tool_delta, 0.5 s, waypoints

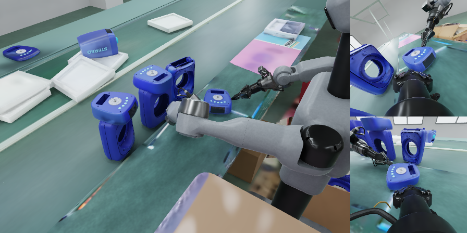R 314 860 1190, -75 63 17, 23 1 97, 0. L 149 858 1137, 46 44 77, 65 42 -63, 0. Camera 888, 0 64 77, 100 -1 0

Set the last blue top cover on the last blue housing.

R555495460503511502500 L560486476497503500500
